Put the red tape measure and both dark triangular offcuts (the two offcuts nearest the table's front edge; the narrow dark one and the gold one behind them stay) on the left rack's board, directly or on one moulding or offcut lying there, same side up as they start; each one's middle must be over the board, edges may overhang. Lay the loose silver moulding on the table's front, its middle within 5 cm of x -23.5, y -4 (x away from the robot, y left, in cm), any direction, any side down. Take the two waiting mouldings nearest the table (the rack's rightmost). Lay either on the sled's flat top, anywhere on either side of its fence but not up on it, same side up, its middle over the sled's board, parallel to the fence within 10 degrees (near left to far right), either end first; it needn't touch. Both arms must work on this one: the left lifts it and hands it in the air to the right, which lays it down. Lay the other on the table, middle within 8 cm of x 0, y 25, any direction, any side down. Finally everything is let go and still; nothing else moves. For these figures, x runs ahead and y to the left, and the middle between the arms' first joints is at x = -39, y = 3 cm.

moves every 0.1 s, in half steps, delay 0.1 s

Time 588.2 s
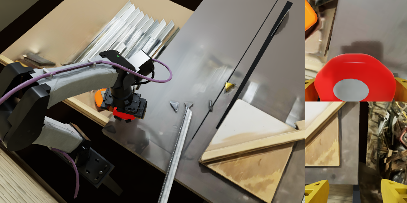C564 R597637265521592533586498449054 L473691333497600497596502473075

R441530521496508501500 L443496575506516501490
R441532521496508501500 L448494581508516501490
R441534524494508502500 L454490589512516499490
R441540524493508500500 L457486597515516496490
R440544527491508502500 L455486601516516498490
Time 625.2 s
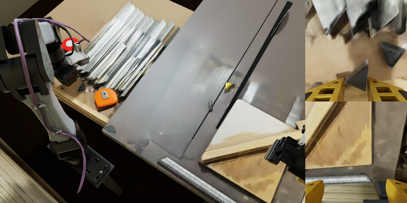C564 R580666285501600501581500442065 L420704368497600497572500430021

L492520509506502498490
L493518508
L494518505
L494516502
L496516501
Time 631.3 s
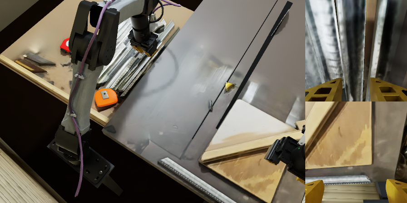C564 R580666285501600501581500442065 L490703398509599493582488444026

L514500495497500492500
L514498495497500492500
L514500495497500492500
L512500496497500492500
L511500494497500492500
L511500494497500492500
L511498494497500492500
L511498494497500492500
L511498494497500492500
L511498494497500492500
L511498494497500492500
L511498494497500492500
L511498494497500492500
L508498497496500495500
L503498498
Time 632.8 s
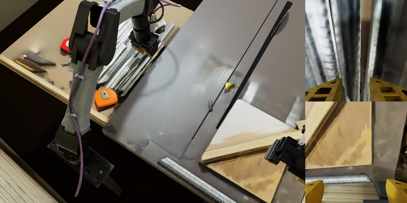C564 R580666285501600501581500442065 L491704398511599492582486444026

hold
hold
hold
L502498499499500498510
L502498499499500498510
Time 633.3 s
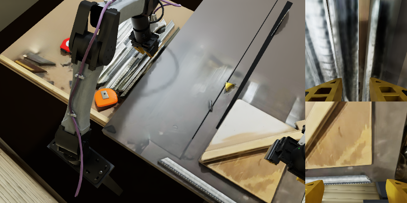C564 R580666285501600501581500442065 L492704397512599491582485444028

L500498500500500500506
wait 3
L500504500
L500510500
L500514500
L500520500
L500524500
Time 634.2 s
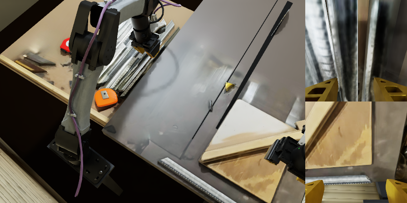C564 R580666285501600501581500442065 L492704397513599491582485444035

L499526498
L500520500
L498514501
L500514500
L500514500
L500514500
L500514500
L500512500
L500512500
L499512498
L499512498
L497512500500500500506
L496512501500500500506
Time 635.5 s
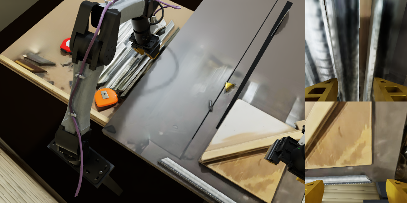C564 R580666285501600501581500442065 L492706397513599491582484444036

L494512502500502500508
L490512503500502503506
L488512504500500503509
L486512508501500504506
L486512508502502503508
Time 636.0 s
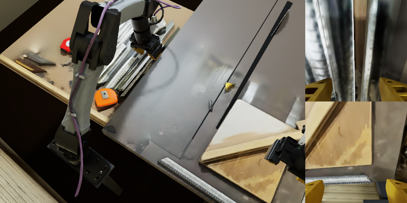C564 R580666285501600501581500442065 L492705397514598490581483444049

L484512509501502504506
L484512509501502504509
L484512509501502504506
L484512509
L486510508
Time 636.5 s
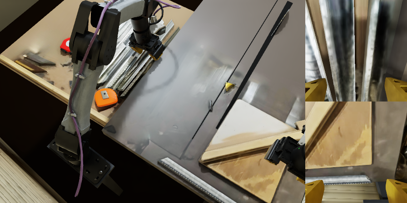C564 R580666285501600501581500442065 L492706397515598490581483445061

L486510508
L486510508
L486510508
L486510508
L488510507
L488510507
L489508506
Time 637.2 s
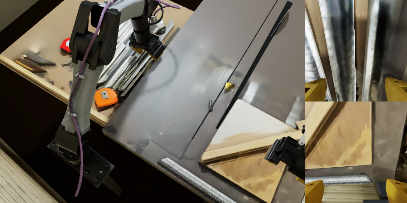C564 R580666285501600501581500442065 L492706397515598490581483444061

L489508506
L489508506
L489508506
L489484506
L489458506
L489436506
L489416506
L490426503
L489440498
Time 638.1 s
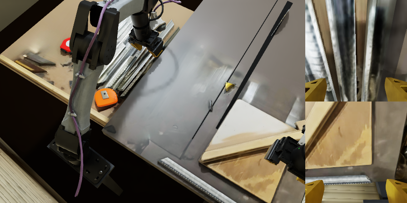C564 R580666285501600501581500442065 L492701399514599490581483444061

L488458494508500514460
L490468497518500524460
L493480500520500523476
L499486498519498518500
L502478506517498510500
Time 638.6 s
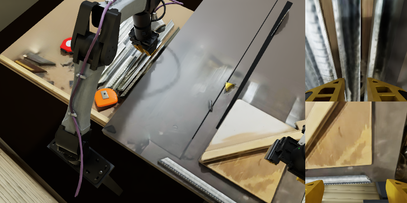C564 R580666285501600501581500442065 L490702397504599491581491443020

L502474513518496504500
L502474516516496501500
L503478510513496500500
L504478509512498499500
L503482508512498499500
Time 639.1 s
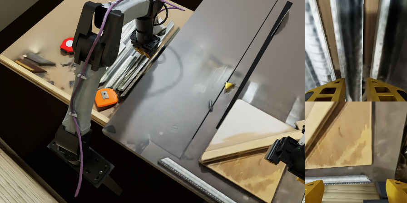C564 R580666285501600501581500442065 L490705397501600494582495442019

L503484508510498500500
L503478508510498500500
L504474509510498500500
L504474509510498500500
L504474509510498500500
L504474509510498500500
L504474509510498500500
L503474508509498498500
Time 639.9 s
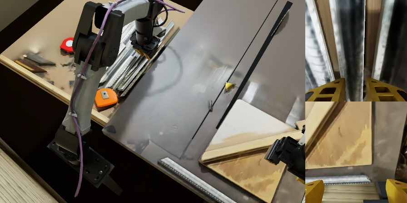C564 R580666285501600501581500442065 L490706397501600494582496443019

L505474506509498498500
L504476505506498498500
L504476502
L503478500
L503478500
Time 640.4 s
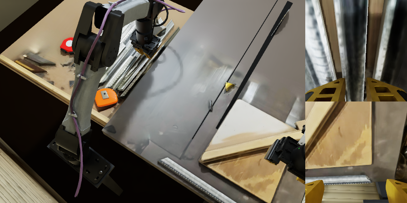C564 R580666285501600501581500442065 L490706398501600497582498443019

L503478500
L503478500
L503478500
L503478500
L503480500
L502486499
L500496497
L499502496
L499502496
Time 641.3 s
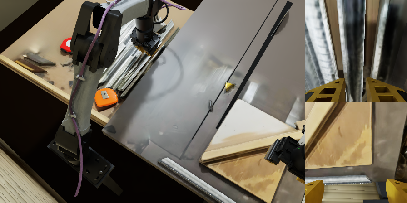C564 R580666285501600501581500442065 L491703399502600499582498443019

L499502496
L499502496
L499502496
L499502496
L496502498498500501511
L493502500498500501511
L493502500498500501506
L493502500
L494502499
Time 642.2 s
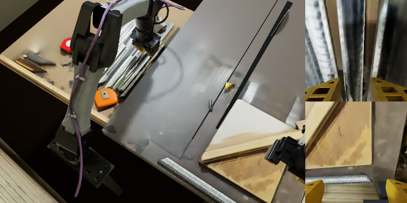C564 R580666285501600501581500442065 L491703399502600499582498443029

L493502500
L494510499
L493518500
L493524500
L493528500
L495528504
L498530507
L498532507
L498534507
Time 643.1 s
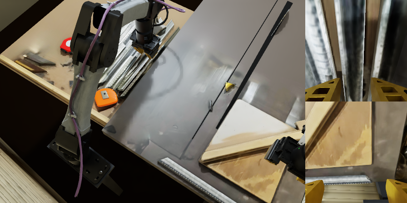C564 R580666285501600501581500442065 L490705398501600498582498443029

L496534505
L496530505
L495530504
L494530502
L494530502
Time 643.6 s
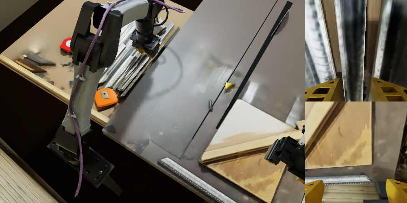C564 R580666285501600501581500442065 L491705398502600500582498443029

L494528502
L494528502
L494528502
L494528502
L494528502
L496528501
L496526498
L498520497
L499512498
L499510498
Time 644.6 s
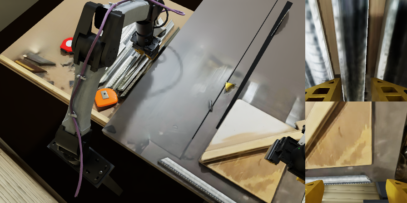C564 R580666285501600501581500442065 L490708398502600499582498443029

L499510498
L497508500
L497508500
L497508500
L499508498
L499508498
L499508498
L499506498
L499506498
L499506498
L499504498
L499504498
L499504498498502501471
L499506498498502501471
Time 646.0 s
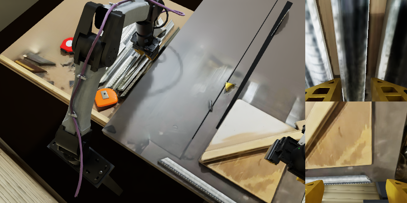C564 R580666285501600501581500442065 L490708398501600499582498443025

L499504498500502500479
L499504498499502498479
L499504498499502498479
L499504498
L499482498
L500462500
L502434499
L502406499
L511390492
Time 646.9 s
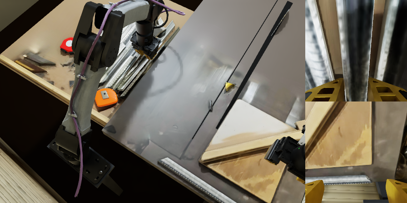C564 R580666285501600501581500442065 L490707398501600498582498443021

L519382478
L534398455502500499490
L549410441
L563428431506498498490
L560446423
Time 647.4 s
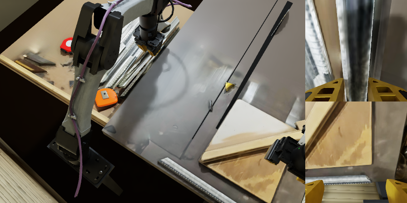C564 R580666285501600501581500442065 L495696394500600497581498442021

L553458423503494500490
L550462433507492500490
L553460438509492498490
L556456441512492496490
L560456443512492493490
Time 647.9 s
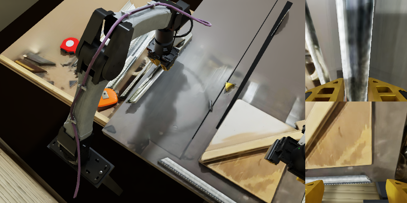C564 R580666285501600501581500442065 L505696378497600495580500440021

L560456443511492494490
L559460441511492494490
L555464444511490494490
L539464461511490494490
L532474473510490493490
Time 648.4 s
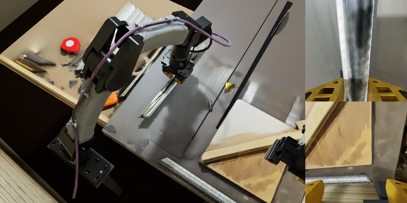C564 R580666285501600501581500442065 L516696364495600496580501440021

L527482482510492493490
L525490484510492493490
L524488485508494494490
L520490490508496494490
L513492498508496494490
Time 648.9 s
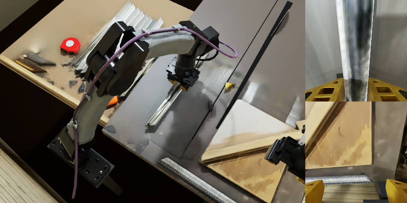C564 R580666285501600501581500442065 L520698360496600498581502442021

L510498500506496495490
L506500498505496496490
L504502495
L502504493
L501508492
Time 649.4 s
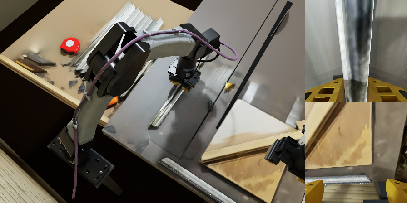C564 R580666285501600501581500442066 L521700361498600500582502442021

L501508492
L501508492
L500508490
L500508490
L498508491
L498508491
L498506491
L498508491
L500508490500498500514
L500506490500498500512
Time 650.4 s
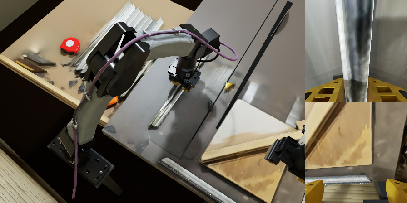C564 R580666285501600501581500442066 L521700361498600500582502442022

L498506491500498500510
L504498495
L508494497
L506494495
L506474495
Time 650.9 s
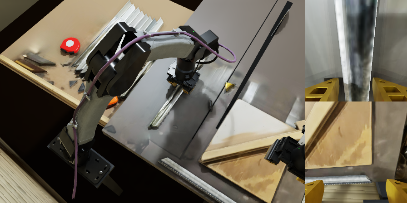C564 R580666285501600501581500442066 L521701360498600500582502442033

L505452496
L492430496
L482408496499498496500
L462406499495498486500
L444408499492498476500
L424432499488498471500
L418460494484500472500
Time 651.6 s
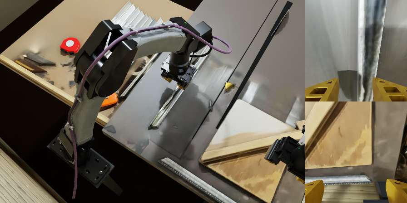C564 R580666285501600501581500442066 L513693360501600497583498444033

L434476492484504469500
L444478495487506465500
L448474497489506461500
L447472499490506460500
L462486499495508464540
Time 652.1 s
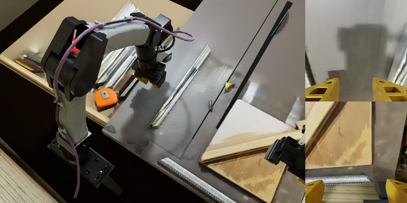C564 R580666285501600501581500442066 L494693359512598485584482448033

L476500495496508468540
L499514496501510474540
L514514499503508478521
L521510504504506482511
L522510503504502485500
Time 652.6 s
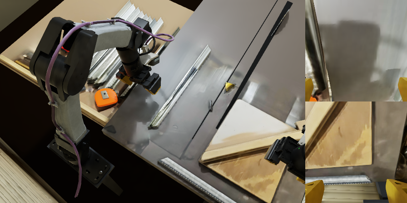C564 R580666285501600501581500442066 L488698358521596481580472447092

L521512502502502489500
L519514496500500490500
L518510494498500491500
L521504492498500491500
L527498490498500491500
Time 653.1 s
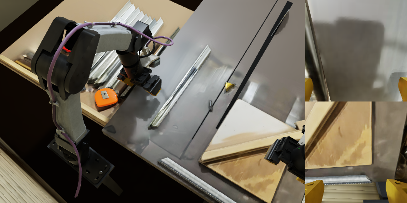C564 R580666285501600501581500442066 L488701359523596483579471446092

L529498486497500492500
L526496485497498492500
L520496487495498494500
L517494490495498494500
L516494491495498494500
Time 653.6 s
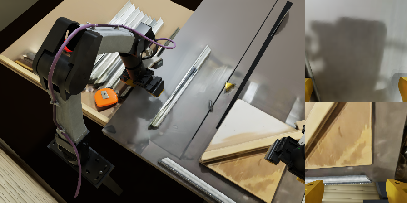C564 R580666285501600501581500442066 L490702358524596484579471445092

L516494491495498494500
L516494491495498494500
L516492491495498494500
L516494491495498494500
L512494493495498494500
L511494494496498495500
L511494494496498495500
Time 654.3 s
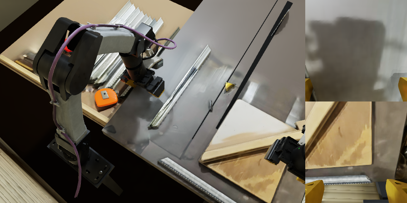C564 R580666285501600501581500442066 L491702358524596483579470446092

L509494496496498495500
L509494496498500494500
L509494496
L509494496
L509494496
L509494496
L509494496
L509494496
L509494496
L509496496
L509496496
L508496497
L508496497
L508496497
L508496497
L508496497
L508496497
L503502500
L495508504
L498516504
L499520506
L503520510
L505518514
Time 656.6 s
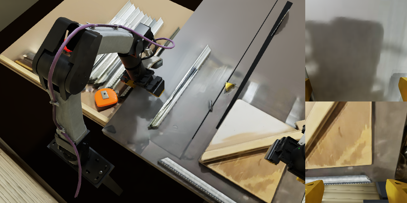C564 R580666285501600501581500442066 L491703358527595483579468447092

L508514517
L511512522
L512512526
L514512529
L517512532
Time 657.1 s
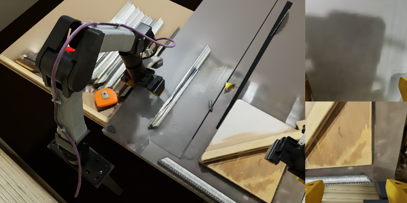C564 R580666285501600501581500442066 L491703358526595480579467448092

L520512537
L524512542506502498500
L526512545508502497500
L526512545511502494500
L525512544512504493500
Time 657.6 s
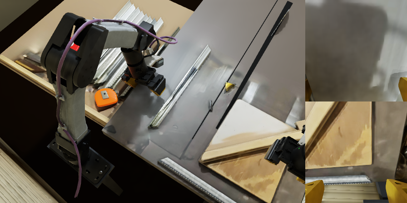C564 R580666285501600501581500442066 L492703359524594476580467450092

L525512544515504494500
L525512544515504494500
L525512544515504494500
L525512544515504494500
L525512544515504494500
L525512544515504494500
L525512544515504494500
L525512544517504492500
L517512542517504492500
L507512540517504492500
L500512537517504492500
L492510536517504492500
L487510532515506494500
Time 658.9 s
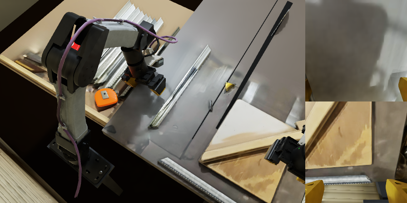C564 R580666285501600501581500442066 L492703359524594475580466451092

L483512530516506495500
L480512530516504498500
L475514526516504501500
L469514526515504504500
L464514525515504506500
